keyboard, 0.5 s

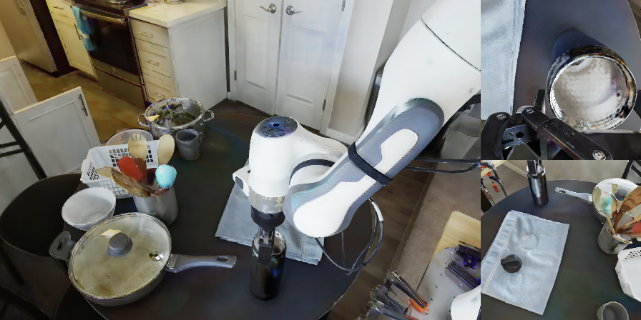R 55 638 431, 0 100 0, -12 0 -99, 88. Camera 832, 0 65 76, 100 1 0

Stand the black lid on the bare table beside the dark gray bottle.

> r1
